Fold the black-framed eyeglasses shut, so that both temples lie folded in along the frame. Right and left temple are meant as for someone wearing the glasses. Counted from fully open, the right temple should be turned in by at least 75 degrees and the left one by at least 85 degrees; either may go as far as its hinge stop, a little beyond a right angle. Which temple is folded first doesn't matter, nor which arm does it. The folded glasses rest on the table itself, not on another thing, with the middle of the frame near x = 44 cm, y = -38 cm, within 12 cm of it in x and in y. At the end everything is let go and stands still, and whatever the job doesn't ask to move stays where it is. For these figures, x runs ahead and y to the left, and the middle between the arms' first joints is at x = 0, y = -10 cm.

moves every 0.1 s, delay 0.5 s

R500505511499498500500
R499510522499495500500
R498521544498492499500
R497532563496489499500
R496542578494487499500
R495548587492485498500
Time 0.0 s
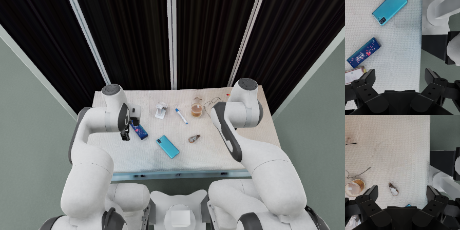C560 R566733368499600502499502400085e567649250 L441737361500600495501495400085e442649246

R496550591491484498490
R497550593491483498490
R498548593492483498484
R499546592493483497493
R499547590494483497486
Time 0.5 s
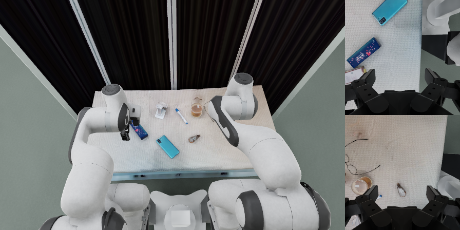C560 R565739383500600503508503400085e567644266 L441737361500600495501495400085e442649246

R499548588495483497492
R499552584495483497485
R500555581495483497492
R500557568494484496486
R500557556494485496493
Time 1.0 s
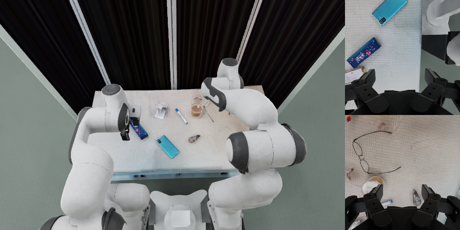C560 R561755414501600495527495404068e565645306 L441737361500600495501495400085e442649246

R500548537494487497493
R500538523495488497500
R501522512496491497500
R502509506497494498500
R502501502498496498500
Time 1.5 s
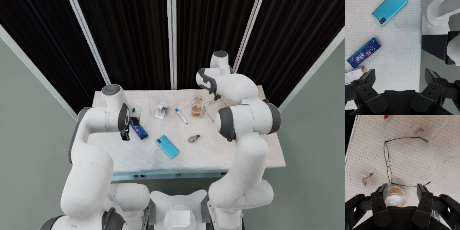C560 R560773441503600492544492411049e563659336 L441737361500600495501495400085e442649246

R502498500498497498500
R502499499498497498500
R502501498497497498500
R501501499498497498500
R500502500
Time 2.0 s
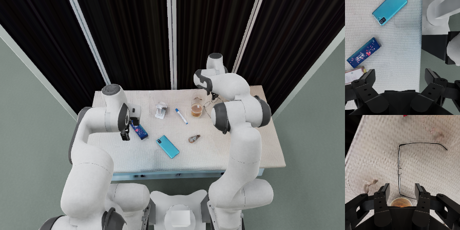C560 R559785449505599490552489415045e562670347 L441737361500600495501495400085e442649246

R500503501
R500503501
R500503501
R500502501
hold
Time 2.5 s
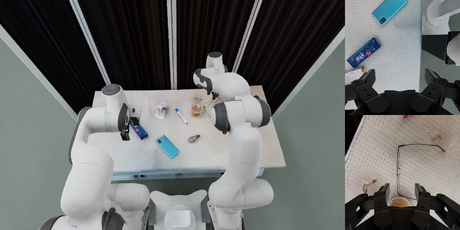C560 R560784449507599489554486417045e562670347 L441737361500600495501495400085e442649246

hold
hold
hold
hold
hold
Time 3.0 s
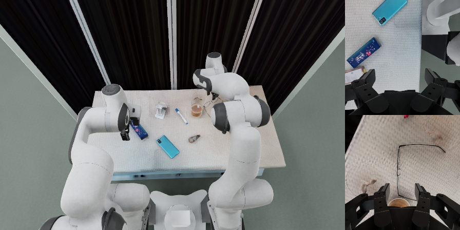C560 R560785449508599488554486417045e562671348 L441737361500600495501495400085e442649246

R499512500
R498524500500501500500
R497535500
R497543502
R498541504
R499537505502502500500
R500526506502503500500
R500517507503503500500
R500509507503503500491
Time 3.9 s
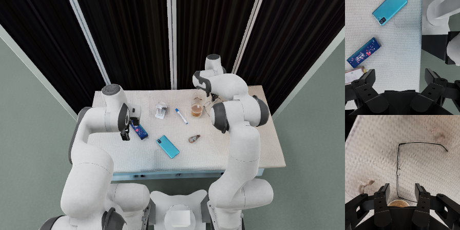C560 R559790448508599487555484418045e562673350 L441737361500600495501495400085e442649246

R500503506503503500491
R500501505503503500473
R500501505503503500481
R500501505503503500465
R500502504503503500479
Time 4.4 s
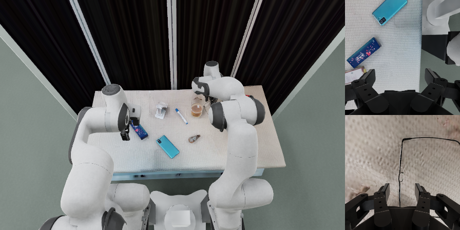C560 R559802447508599486555484418045e561679354 L441737361500600495501495400085e442649246

R500502503502502500484
R501502501
R501502500
R501502499
R501502499
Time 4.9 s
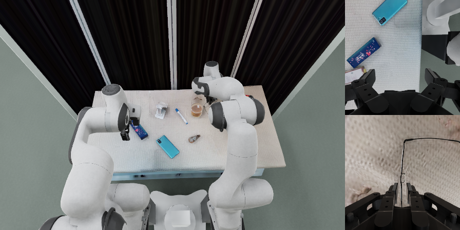C560 R558802448508599487555485418010e561679354 L441737361500600495501495400085e442649246

R501502499
R501502499
R501502499
R501502499
R501502499
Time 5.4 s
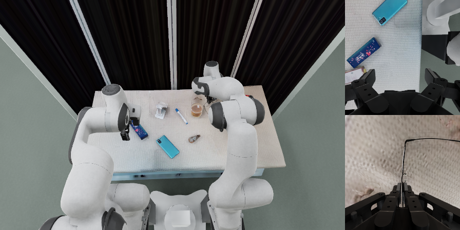C560 R558802449507599488553486417004e561679354 L441737361500600495501495400085e442649246

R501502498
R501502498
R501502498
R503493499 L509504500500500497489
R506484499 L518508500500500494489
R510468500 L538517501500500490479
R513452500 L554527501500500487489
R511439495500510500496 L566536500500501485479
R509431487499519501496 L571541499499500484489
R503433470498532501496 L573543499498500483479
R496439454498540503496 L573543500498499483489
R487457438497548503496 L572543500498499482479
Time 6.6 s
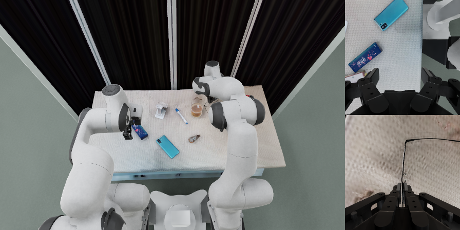C560 R560801450508599489553486416004e562678353 L446737362506600497501496400068e442648247

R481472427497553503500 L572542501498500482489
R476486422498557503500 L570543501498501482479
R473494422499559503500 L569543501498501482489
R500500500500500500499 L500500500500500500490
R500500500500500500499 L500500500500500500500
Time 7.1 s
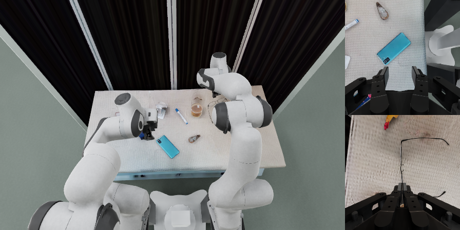C560 R565783447505599489522488403001e563669346 L472749363528596499500499400040e437646253

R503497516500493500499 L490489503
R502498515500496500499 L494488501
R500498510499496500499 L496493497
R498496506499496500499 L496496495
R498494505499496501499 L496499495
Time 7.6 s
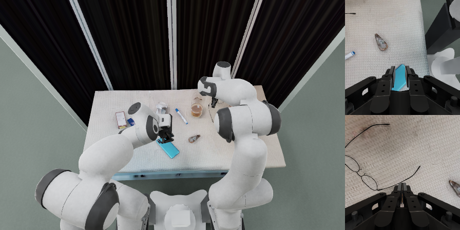C560 R561782427498599487467487407001e562657334 L494760363545589498498499400019e437642268

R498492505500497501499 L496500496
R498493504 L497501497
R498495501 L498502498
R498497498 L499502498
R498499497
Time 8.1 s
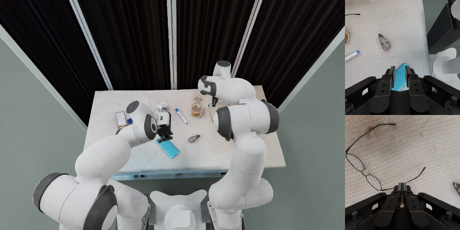C560 R562783430499599488468488406001e562659335 L493757364545589500499500400019e435642266

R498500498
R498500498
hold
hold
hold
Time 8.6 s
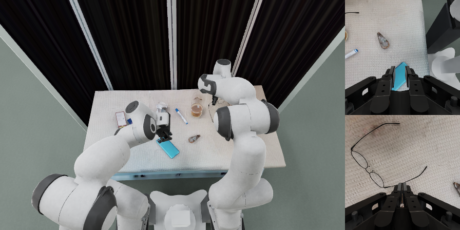C560 R562781432499599488471488405001e562659336 L492757364545589499500499400019e435643265

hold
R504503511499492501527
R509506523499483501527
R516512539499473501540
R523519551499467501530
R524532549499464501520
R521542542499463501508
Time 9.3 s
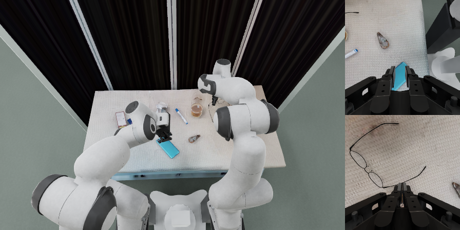C560 R562781431499599487472487405002e562659336 L492757363545589499500499400019e435643265

R514546529499470500500
R508544518499476500500
R504536513500486500500
R502528511502492500500
R503518510503496500500
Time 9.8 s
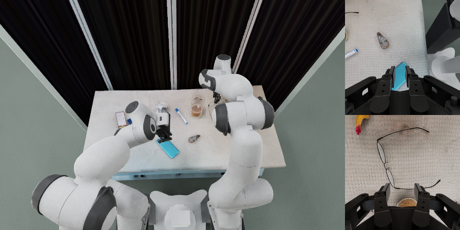C560 R566785443501599487508487401045e563667344 L492757363545589499500499400019e435643265

R504512509503497499500
R504506508503498499491
R504503508503498500491
R503502508503499500472
R503502508503499500480
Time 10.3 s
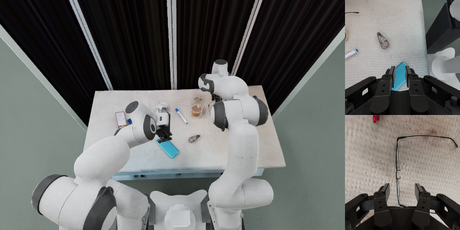C560 R568800446504599483530483406045e564678353 L492757363545589499500499400019e435643265

R503502508503499500465
R503502508503499500479
R503502507502499500484
R503502504
R502502502
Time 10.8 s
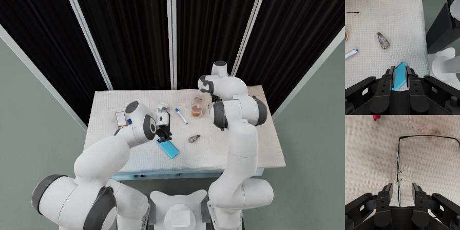C560 R568802447504599484531483407035e564679354 L492757364545589500500500400019e435643265

R501502501
R500502501
R499502500
R499502500
R500502500
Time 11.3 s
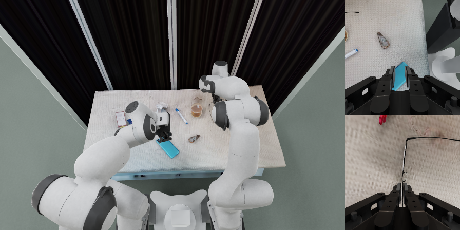C560 R569802449504599486533485407004e565679354 L492757364545589500500500400019e435643265

R500502500
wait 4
R500493500 L503502500500500499481
R500484500 L507504501500500497481
R500468500 L514508501500500495483
R500452500 L521512501499500493500
R497441491500510499496 L528518503499501492500
R495435481499519500496 L532524505499501492500
R488442461498529500496 L536528507499501491499
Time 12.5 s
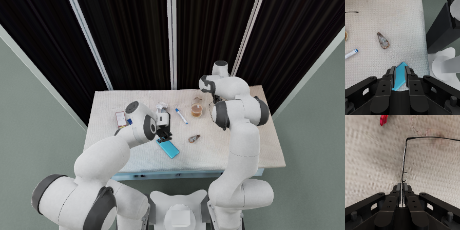C560 R569802449504599486533486407004e566679354 L492757363545589500499500400010e435643266

R482453444498536501496 L538530509499501491499
R476468428497543502496 L540530512499501491499
R474479420498547503496 L541530515499501491499
R474485419499551503496 L542530518499501490499
R475488419501554502496 L542531519499501490499
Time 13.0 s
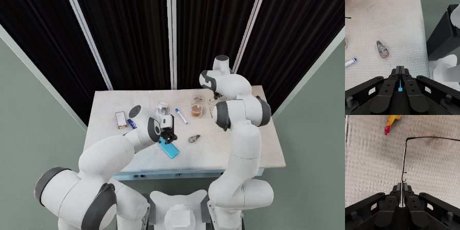C560 R569791451504599488522488403004e565675351 L501760362552586501500501400001e436642270

R475489420501555502496 L542532520500501490499
R475488421501556503496 L542533520500501490499
R476487425501555503496 L541531519500501490499
R478487429502554503496 L540529518500501490499
R481487438502550503496 L536526518500501490499
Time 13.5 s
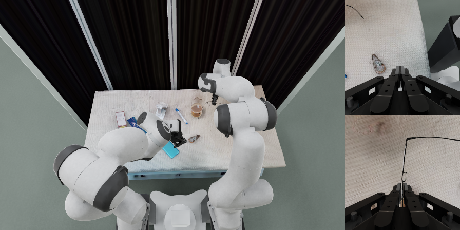C560 R562786434498599487467487407004e563662339 L514770362561579500500500400001e444641284

R483487444502547503496 L534524518500500490499
R486488454502542504496 L529520517501500490499
R489488463502538504496 L526517516501500490499
R493489472501525504496 L521513515501500492499
R495489478501515504496 L518510515501500493499
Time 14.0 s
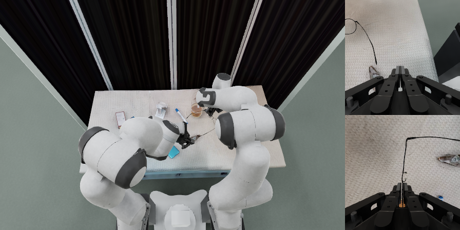C560 R555787413492599492414489449004e561652325 L526780364568573499499499400001e455644299

R496489483500508504496 L514506515502499494499
R496490485500505504496 L512503515502499495499
R496490486500504504496 L510502514502499495499
R495490485500503504496 L510501513502499495499
R495490487500502503496 L509501513502499495499
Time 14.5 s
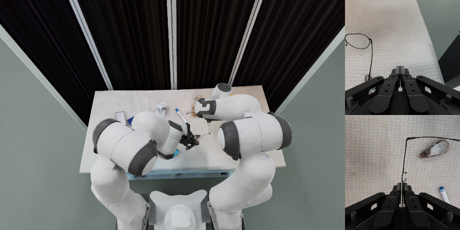C560 R552786403491600498401490492004e562647316 L532786365573568498498498400001e461648307

R496491490 L509501512502500495499
R498493494 L507502511501500497499
R499496497 L504503509
L501503506
L500501503
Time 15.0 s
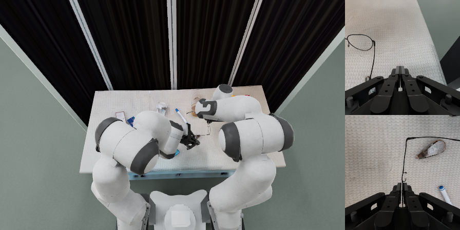C560 R552786401489599499401489497004e562646314 L534787366574567498499499400001e462649309

R500502502
R500502502 L499499498
R500502503 L499499497
R500502504 L499499497
R500502504 L499499497
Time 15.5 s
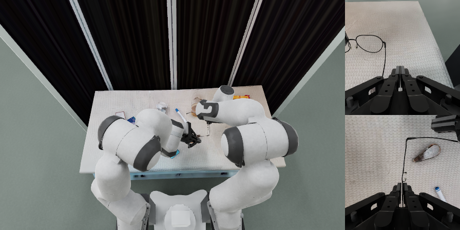C560 R551783398487599500401487498004e563645310 L536787370576565499499500400001e464651311

R501502504 L499499497
R501502504 L499499498
R501502504 L498499498
R501502503 L498499498
R501503501 L498499499
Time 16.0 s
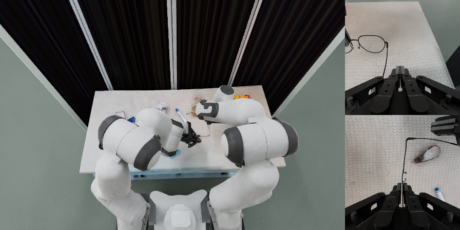C560 R551783398487599499401487497004e563645310 L536788370577564499499500400001e464651312

R501502500 L498499499
L498499499
L498499499
L499498500
L499498500
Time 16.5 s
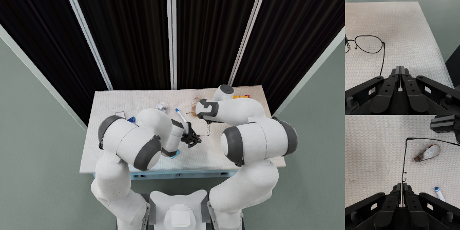C560 R551783399487599499401487497004e563645310 L536788369577564499499500400001e464651312

L500498500
L500497500
L499497508
L499497516
L500497531500500499499
L502497543
L512498550
L522501551
L528507545498502499499
L530511539498502499499
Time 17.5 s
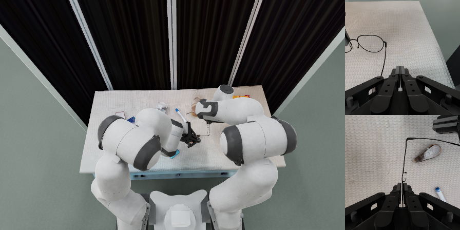C560 R551784399487599499401487497004e563645311 L535787371576565500499500400001e463651312

L525514532498502499499
L520514526498502500499
L507510520497503500499
L496505516498503500499
L482494521498502500499
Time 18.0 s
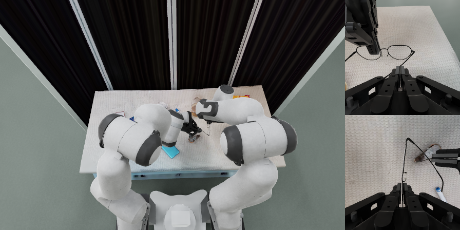C560 R552784399487599499401487498004e563645311 L537782384577564502501502400001e463652315

L472485528
L476474542
L483466552
L496473562
L506484568
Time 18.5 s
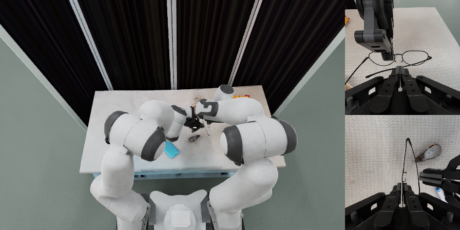C560 R552784399487599499401487498004e563645311 L541783393577564502501502400001e466656320

L512510559498503500499
L514534549498503501499
L512549532497504501499
L510552518497504502499
L507537502498504501499
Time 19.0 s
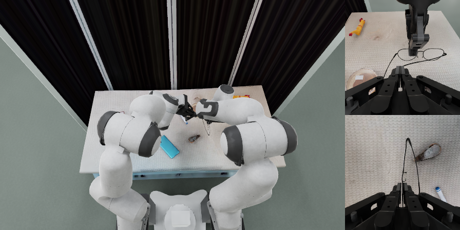C560 R552783399487599499401487497004e563645311 L532772409578563503502502400001e462656322

L505521491499504500499
L502507477500503499499
L500500465
L499498454
L499497446
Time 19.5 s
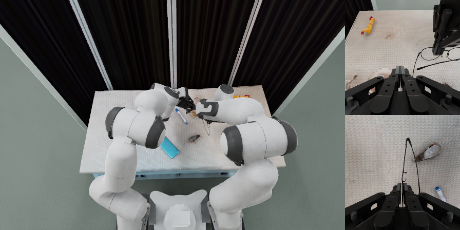C560 R552783399487599499401487497004e563645311 L534778422577563502502500400001e465663331

L504498445
L510499446
L516501454
L520503462
L519504473
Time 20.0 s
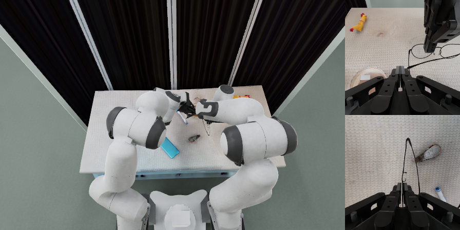C560 R552783398487599499401487497004e563645311 L535782415578563499501499400001e465663331

L516505482
L509505490
L504504496
L501504498
L500504499
